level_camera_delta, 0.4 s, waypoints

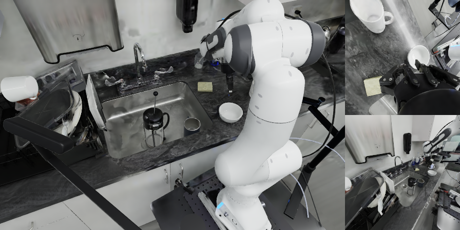R 287 748 821, 20 95 -25, -17 -21 -96, 34. Camera 863, 0 75 66, 100 0 0

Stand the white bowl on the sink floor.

R509570480502499506499
